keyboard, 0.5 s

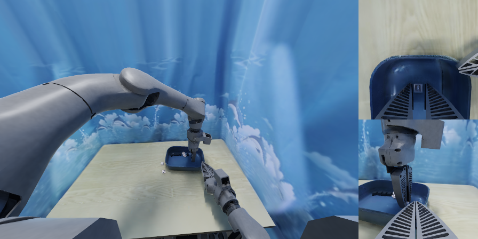R 134 540 391, -22 26 94, 97 0 23, 0. L 84 579 463, 0 100 0, -6 0 -100, 25. Base. Camera 602, -1 51 86, 100 1 0

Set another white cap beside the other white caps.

L> d1 f4 w2 z2
